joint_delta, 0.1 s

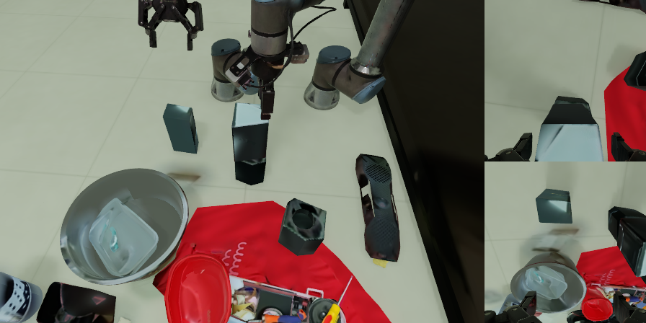R joints 46 -128 111 -94 -70 -40, 371 -271 417, 49 -1 -87, 3 100 0, 88. L joints 46 -94 97 -93 -90 35, 417 -34 296, 0 0 -100, 99 16 0, 88. Camera 957 -23 781, -59 -7 -80, -12 99 0

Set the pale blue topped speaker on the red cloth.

L499502506495502502500
